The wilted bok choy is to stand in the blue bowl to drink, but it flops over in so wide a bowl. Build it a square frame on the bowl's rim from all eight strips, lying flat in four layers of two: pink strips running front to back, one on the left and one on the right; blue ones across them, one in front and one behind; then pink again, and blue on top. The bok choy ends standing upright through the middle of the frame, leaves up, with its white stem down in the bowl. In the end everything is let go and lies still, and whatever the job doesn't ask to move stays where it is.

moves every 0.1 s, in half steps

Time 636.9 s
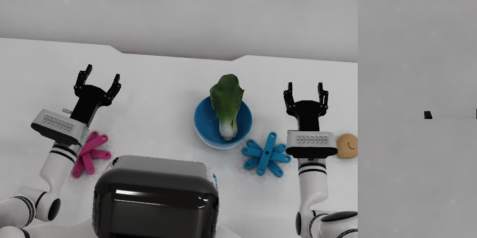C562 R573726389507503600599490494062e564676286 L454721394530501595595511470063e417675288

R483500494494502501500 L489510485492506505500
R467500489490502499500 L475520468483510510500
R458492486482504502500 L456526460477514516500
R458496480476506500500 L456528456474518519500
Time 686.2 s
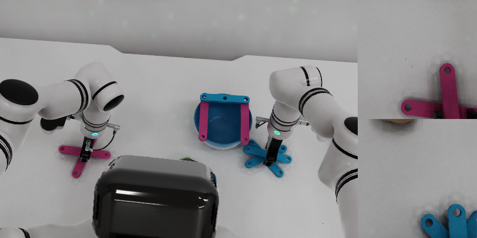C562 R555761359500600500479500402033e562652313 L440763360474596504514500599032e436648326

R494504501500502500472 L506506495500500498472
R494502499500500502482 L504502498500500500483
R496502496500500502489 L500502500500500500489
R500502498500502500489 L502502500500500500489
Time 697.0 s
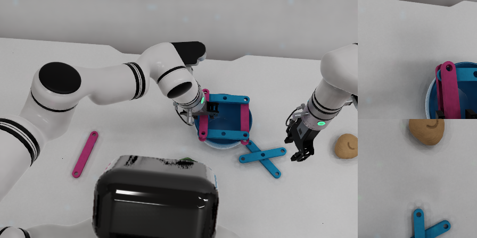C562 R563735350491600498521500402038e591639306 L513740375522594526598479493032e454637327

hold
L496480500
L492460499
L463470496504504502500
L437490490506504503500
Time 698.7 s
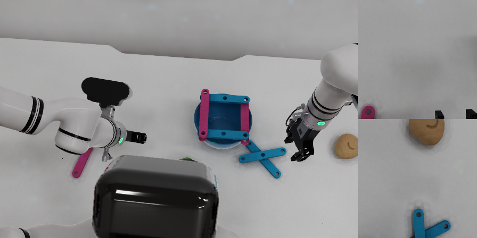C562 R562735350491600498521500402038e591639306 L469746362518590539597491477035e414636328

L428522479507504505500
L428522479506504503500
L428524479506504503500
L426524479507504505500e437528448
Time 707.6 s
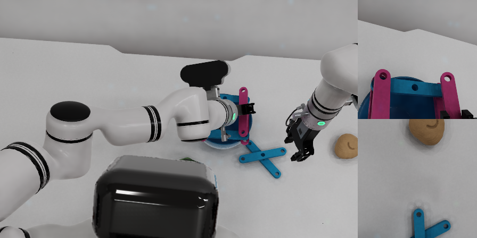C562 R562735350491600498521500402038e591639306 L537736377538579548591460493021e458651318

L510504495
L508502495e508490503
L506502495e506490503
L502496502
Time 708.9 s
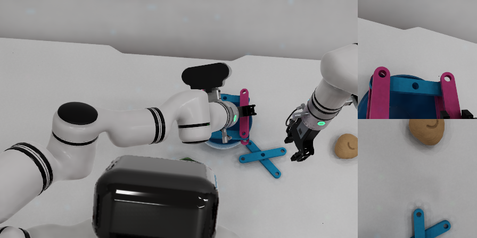C562 R562735350491600498521500402038e591639306 L537738377538579548591460493022e460650318

L502504496498500500513e504492504
L504500496500500500510
L502496502
hold
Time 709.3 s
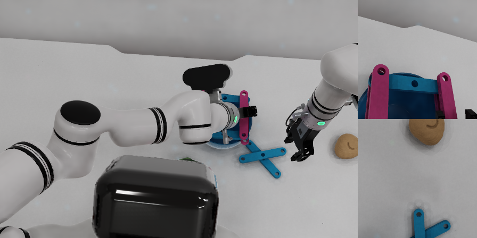C562 R562735350491600498521500402038e591639306 L538739376539579548591460493032e461649318

hold
hold
L496480498
L496458498500502502500
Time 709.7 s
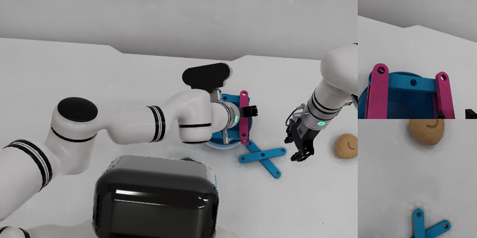C562 R562735350491600498521500402038e591639306 L538737376538579547591459494032e460649319

R493518507500500496500 L473456489499514508500
R485536513501500494500 L451464475499524514500
R483530510501498494500 L454478482499516510500
R481536512501498492500 L452492481499518512500e457466528
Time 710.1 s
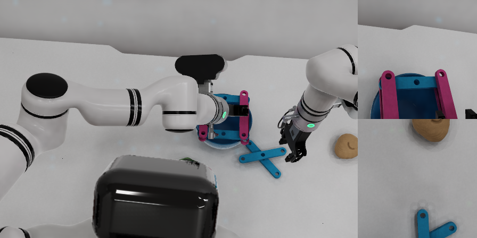C562 R561740352496600499521500402038e586642308 L530730371538583541592467481032e449643326

R478550520503498486500 L442500465498528516500e454462527
R479534512503498492500 L462496482499518510500
R475532512503498492500 L464500485499516510507
R484548520503500486500 L453506470498528516507
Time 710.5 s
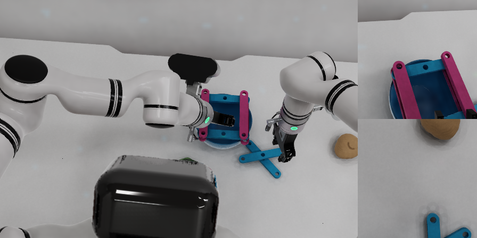C562 R558749356505600501520500402038e577646312 L521730365536587534590476465036e442637330

R470556519501496490500 L443506469496530518509
R468556519501496494500 L445506473498528518506
R473550513 L449508471498528518509
R479544508 L449510471498530520506
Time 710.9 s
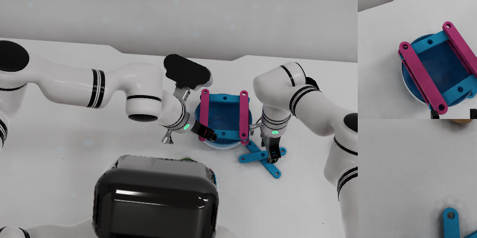C562 R554759360509600502522500402038e562651314 L510732358530592524583487445047e437632332

R486534503 L449510473498530520508
R488526501 L451510473498530518506
R490514499500500502471 L449510471496530518509
R492504499500502502471 L447512471496530520506
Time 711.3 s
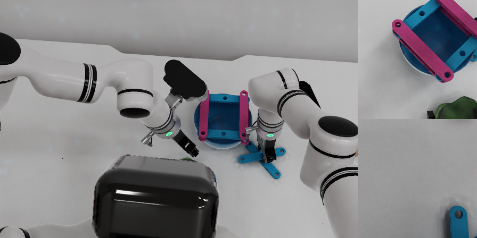C562 R552763360508600502522500402024e555653314 L500735352522596516568497427056e435629333

R498502498500500500483 L449512471498530518507
R502500500500500500489 L449512469498530518505
R502500500500500500489 L445512467498530520500
R502500498500500500489 L442512465498530520500
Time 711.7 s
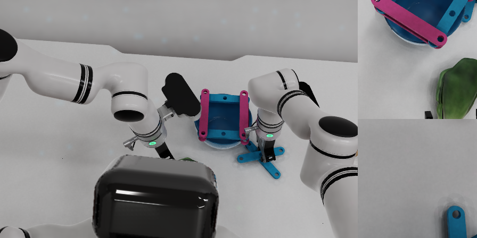C562 R552763360508600502521500402021e555653314 L489737346511599511549504413061e434626333

L440514464498530518500
Re494500501 L438514464498530518500
Re492500501 L460508478497518512500
R502490500e508496501 L462508478499514510500
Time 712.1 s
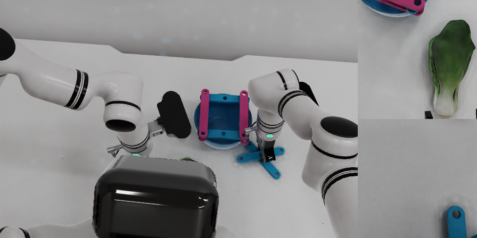C562 R552763360508600502521500402021e556653314 L479740339502600508532507406061e433625334

R502482500e520492502 L455510474499516510500
R502484504 L461510476499514508500
R510478497 L481504492500504504500
R513472491 L494502497
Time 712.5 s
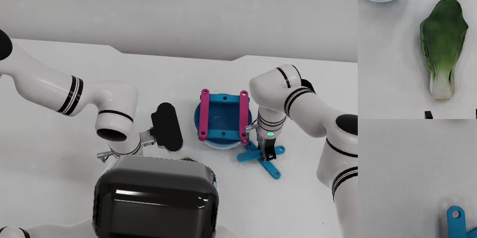C562 R552759359508600502521500402021e562651314 L473741336499600508526508404061e432625334

R519474492
R518480494
R510482495
R510484497
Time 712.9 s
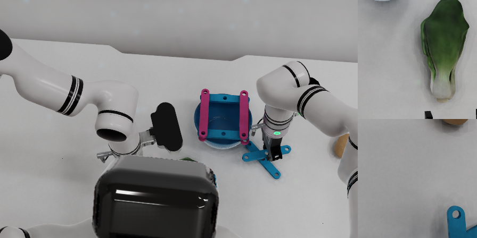C562 R554755357508600502521500402021e568649313 L473741336498600508526508404061e432625334

R510486497
R508486497
R508486495
R508488497
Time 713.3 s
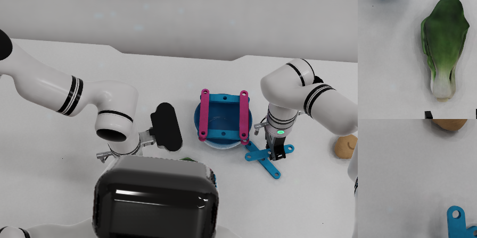C562 R555753357508600502522500402021e571648313 L473741336498600508526508404061e432625334

R506494499
hold
hold
hold
R500478500
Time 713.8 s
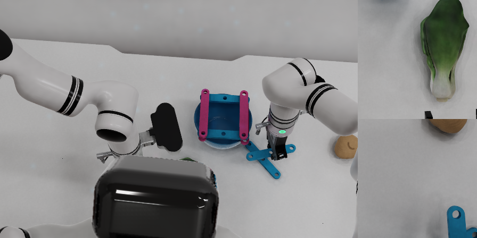C562 R556752357508600502521500402021e572648313 L473741336498600508526508404061e432625334

R500458500502502500490
R499434508508508501490
R495416513514510501490
R483420534518512500490
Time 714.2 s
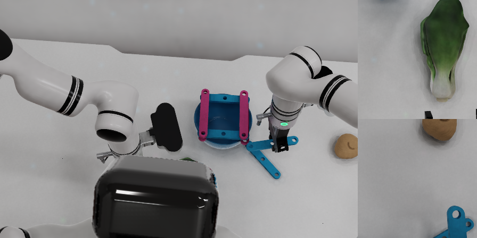C562 R554738358508599508515506401021e578641313 L473741336498600508526508404061e432625334

R467432551520512500490
R452458561518510502490
R447480559516510502490
R452492549514510503490
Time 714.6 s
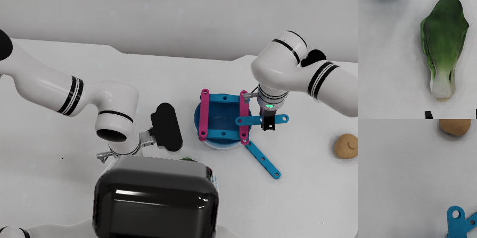C562 R546731369509598519505519402021e574638316 L473741336498600508526508404061e432625334

R449496549514508503490
R449498555514510501490
R449498549514508501490
R450500543512506503490
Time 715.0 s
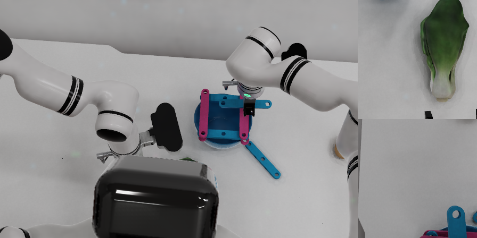C562 R538731379510596528498528404021e564639319 L473741336498600508526508404061e432625334

R458504540510504501490
R463502536508504501490
R466502527506504501490
R477500516
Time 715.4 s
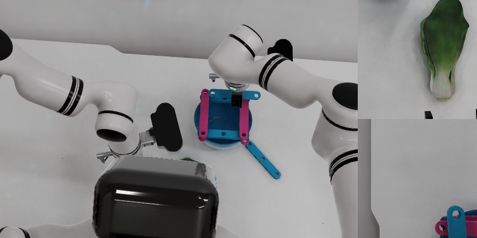C562 R532731386511594532494533406021e556640320 L473741336498600508526508404061e432625334

R479504512
R483510514502500502490
R481510510
R485510508502500502490
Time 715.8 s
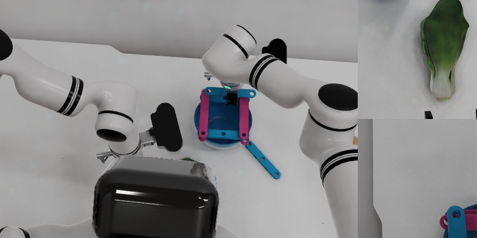C562 R530733388511594533493534406021e552641320 L473741336498600508526508404061e432625334

R485508510
R487508509502502502490
R485508508
R488506503
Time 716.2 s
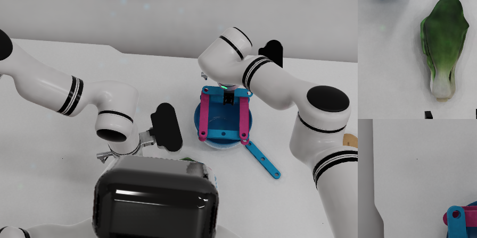C562 R529735389511593534492535407021e548641320 L473741336498600508526508404061e432625334

R490502501
R492500501
R492498503
R494498501
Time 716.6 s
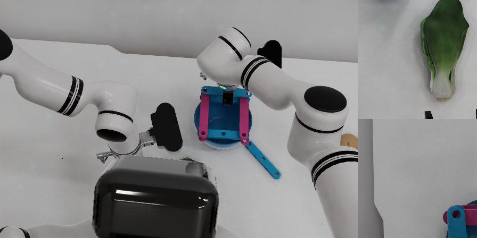C562 R528735389511593534492535407021e548642320 L473741336498600508526508404061e432625334

R494498501
hold
hold
hold
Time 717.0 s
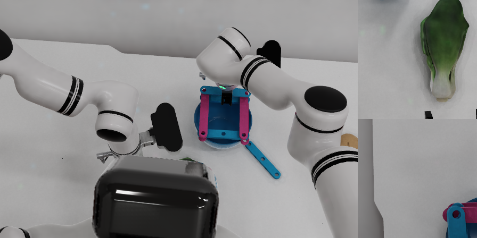C562 R528735389511593534492535407021e548642320 L473741336498600508526508404061e432625334

hold
R500506502502498498490
R500512502
R502512500
R502510498
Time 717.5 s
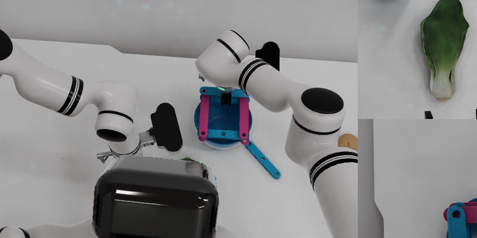C562 R528736390511593535493536407021e547642320 L473741336498600508526508404061e432625334

R502506500500500500514
R502504500500500500513
R502502500500500498510
hold
